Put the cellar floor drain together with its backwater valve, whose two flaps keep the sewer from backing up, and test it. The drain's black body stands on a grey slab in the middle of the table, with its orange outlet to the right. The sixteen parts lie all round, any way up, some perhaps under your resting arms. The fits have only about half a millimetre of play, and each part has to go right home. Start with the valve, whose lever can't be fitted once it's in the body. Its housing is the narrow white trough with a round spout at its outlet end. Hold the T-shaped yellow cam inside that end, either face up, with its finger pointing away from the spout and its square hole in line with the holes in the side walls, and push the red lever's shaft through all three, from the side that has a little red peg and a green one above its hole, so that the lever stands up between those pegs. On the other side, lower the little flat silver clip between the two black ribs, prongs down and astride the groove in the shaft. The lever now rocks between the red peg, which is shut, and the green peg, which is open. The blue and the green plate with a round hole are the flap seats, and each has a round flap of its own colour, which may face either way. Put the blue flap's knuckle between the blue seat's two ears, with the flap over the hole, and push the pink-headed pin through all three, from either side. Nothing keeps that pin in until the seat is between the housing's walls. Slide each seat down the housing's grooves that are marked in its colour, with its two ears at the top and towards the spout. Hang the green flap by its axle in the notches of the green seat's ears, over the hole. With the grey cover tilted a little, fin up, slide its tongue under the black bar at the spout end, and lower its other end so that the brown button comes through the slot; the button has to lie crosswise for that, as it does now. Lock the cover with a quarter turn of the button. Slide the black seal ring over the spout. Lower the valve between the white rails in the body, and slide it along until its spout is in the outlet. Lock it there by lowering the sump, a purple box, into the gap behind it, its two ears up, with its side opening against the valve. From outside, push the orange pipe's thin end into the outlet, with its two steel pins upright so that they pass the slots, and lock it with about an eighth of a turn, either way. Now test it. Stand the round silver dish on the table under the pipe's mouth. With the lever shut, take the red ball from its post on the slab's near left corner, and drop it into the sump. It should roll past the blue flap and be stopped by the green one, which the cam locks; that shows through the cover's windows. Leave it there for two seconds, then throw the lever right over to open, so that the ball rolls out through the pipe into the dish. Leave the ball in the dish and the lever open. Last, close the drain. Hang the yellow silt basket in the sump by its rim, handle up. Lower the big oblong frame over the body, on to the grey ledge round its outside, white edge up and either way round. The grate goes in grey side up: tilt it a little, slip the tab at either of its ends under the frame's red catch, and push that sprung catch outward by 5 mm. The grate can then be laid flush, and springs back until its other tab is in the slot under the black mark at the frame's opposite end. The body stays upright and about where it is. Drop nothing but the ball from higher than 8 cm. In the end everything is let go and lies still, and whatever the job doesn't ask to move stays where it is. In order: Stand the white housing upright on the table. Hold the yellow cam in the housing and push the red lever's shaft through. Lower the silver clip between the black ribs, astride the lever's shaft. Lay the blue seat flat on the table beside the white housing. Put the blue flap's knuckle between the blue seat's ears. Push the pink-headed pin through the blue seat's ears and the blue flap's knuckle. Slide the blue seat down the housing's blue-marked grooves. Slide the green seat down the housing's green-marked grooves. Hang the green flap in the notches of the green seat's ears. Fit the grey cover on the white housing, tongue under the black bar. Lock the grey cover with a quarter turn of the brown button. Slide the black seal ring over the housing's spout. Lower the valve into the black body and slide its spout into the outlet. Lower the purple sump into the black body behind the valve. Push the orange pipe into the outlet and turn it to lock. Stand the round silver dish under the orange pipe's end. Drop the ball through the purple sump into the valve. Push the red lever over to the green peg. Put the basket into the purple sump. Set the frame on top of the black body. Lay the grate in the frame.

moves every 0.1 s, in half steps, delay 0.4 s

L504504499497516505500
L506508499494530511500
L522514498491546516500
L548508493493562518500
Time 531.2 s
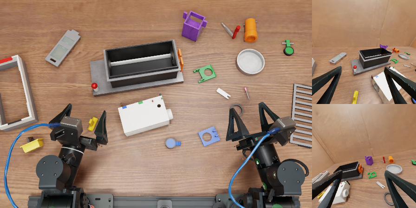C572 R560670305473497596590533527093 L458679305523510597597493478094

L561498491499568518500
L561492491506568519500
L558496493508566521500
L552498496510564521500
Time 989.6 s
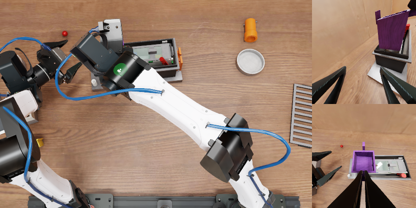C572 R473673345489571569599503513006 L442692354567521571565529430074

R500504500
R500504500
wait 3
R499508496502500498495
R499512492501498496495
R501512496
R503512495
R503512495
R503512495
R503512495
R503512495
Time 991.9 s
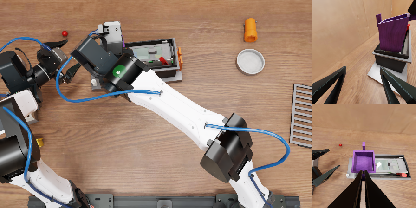C572 R474675345490572569599501513006 L442692354567521571565529430074

hold
hold
R500506502
R499512506500502500495
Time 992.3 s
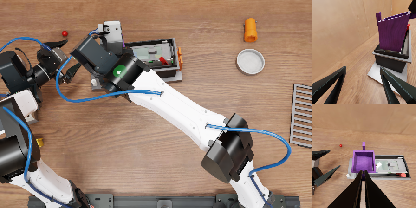C572 R474674345490571569599502513006 L442692354567521571565529430074

R501514506
R501512506
R503512504
R503510504
R503510504
R503510504
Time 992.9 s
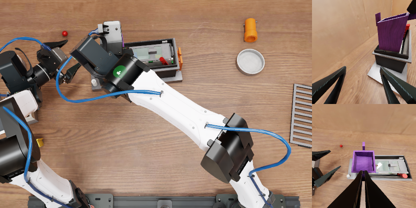C572 R473674345489571570599502513006 L442692354567521571565529430074

R503508504
R503508504
R503508504
R503508504
R500508502
R500506502
R498506502
R498506502
R498506500
R498506500
R498506500
R498506502
R500506502
R498506500
R498504500
R498504500
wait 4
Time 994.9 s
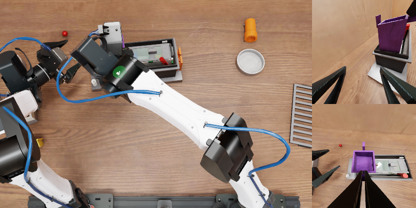C572 R474676345490571570599501513006 L442692354567521571565529430074

R500502500
R500508500
R500512500
R504522497
R503526495
R503524495
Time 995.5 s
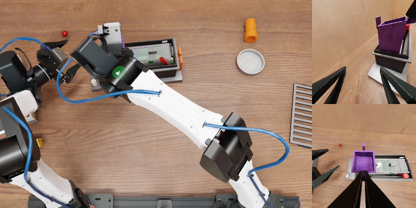C572 R473676345490571570599502513006 L442692354567521571565529430074

R503524493
R503524493
R502524491
R501522492
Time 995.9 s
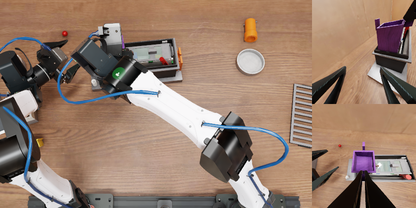C572 R473678346491570571599501512006 L442692354567521571565529430074

R501520492
R501518492
R501518492
R501520492
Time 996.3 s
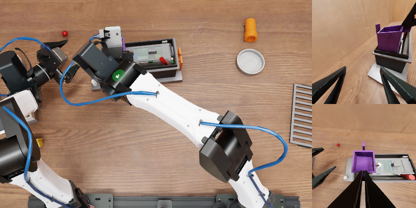C572 R473681346491570571599501511006 L442692354567521571565529430074

R502520491
R502522491
R501520492
R501520492
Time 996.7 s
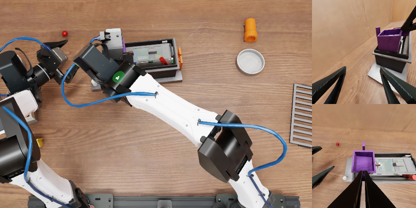C572 R473683346491570571599501511006 L442692354567521571565529430074

R501520492
R501524492
R501522492
R501524492
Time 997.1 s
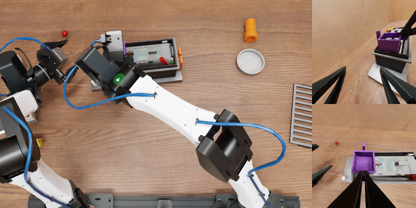C572 R473686346491570571599501511006 L442692354567521571565529430074

R501526492
R501528492
R501530492
R501532492
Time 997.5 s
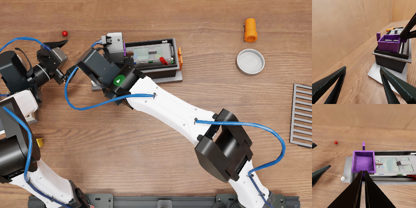C572 R473688346491570571599501511006 L442692354567521571565529430074

R501532492
R501534492496496499495
R499536492494496499495
R501536492494496499495
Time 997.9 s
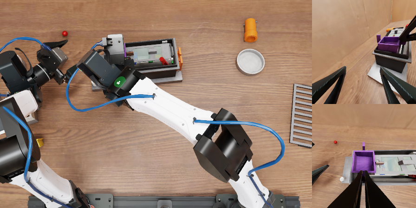C572 R473690346491569571599501511006 L442692354567521571565529430074

R500534490492496499495
R498534488491496498495
R498534488491496498495
R498534488491496498495
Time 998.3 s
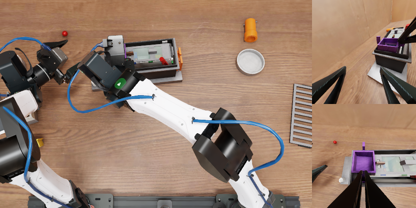C572 R473691347491568572599501511006 L442692354567521571565529430074

R500532488491496498495
R500532490491496498495
R500532490491496498495
R500500500500500500495
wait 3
R499504494496498501495
R500506488494498499495
R499508486492498499495
R499512484492496499495
R498518480490496500495
R498520480490496500495
R501524482490496500495
R499530482489498498495
R499534482489496498495
R499534482489496498495
R499534482489498498495
R499534482489498498495
R499534482489496498495
R499534482489496498495
R499534482489496498495
R499532484489496498495
R499534482489496498495
R499526482489496498495
R501520482489496498495
R501518482490496500495
R501518482490496500495
R500520480488496500495
R498526480488496500495
R499532482488496500495
R497536482488496500495
R499536482487496498495
R499536482487496498495
R499534482488496500495
R499536482487496498495
R499536482487496498495
R497534482487496498495
R499534482487496498495
R499534482488496500495
R499528482487496498495
R499524482487496498495
R499522482487496498495
R497516482488496500495
R499510482488496500495
R497516482488496500495
R497520482488496500495
R497526484488496500495
R495532485488496500495
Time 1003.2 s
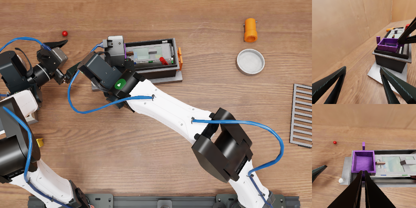C572 R473691347491568573599502511006 L442692354567521571565529430074

R497532484488496500495
R497534484488496500495
R499534484487496498495
R499534484487496498495
R499534484487496498495
R499534484487496498495
R499534484487496498495
R499534484487496498495
R499534484487496498495
R499530486488496500495
R500524488490496500495
R500520490490496500495
R501516492492496499495
R501510494492496499495
R501506494494496499495
R501500496494496499495
R501496496496496499495
R499494492492496499495
R500492488488496500495
R498492490490496500495
R497492494492498503495
R495492497
R496490501
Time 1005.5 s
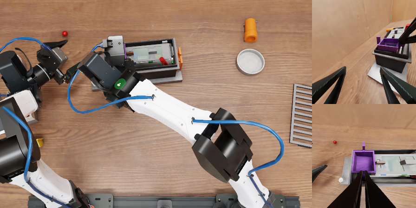C572 R473691346491569572599501511006 L442692354567521571565529430074

R496488501
R496488501
R496488501
R496488501
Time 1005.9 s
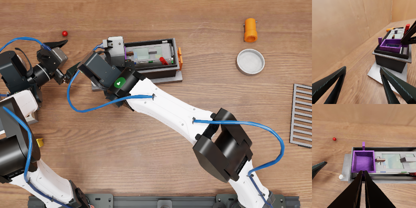C572 R474691345491572569599501512006 L442692354567521571565529430074

R498490500
R498490500
R500490500
R500490500
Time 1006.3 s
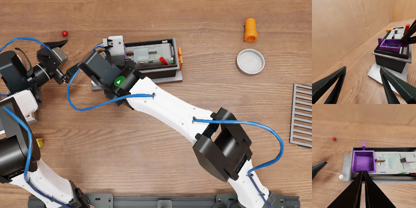C572 R474691345491573568599501512006 L442692354567521571565529430074

R500492502
R500492502
R500492500
R500492500
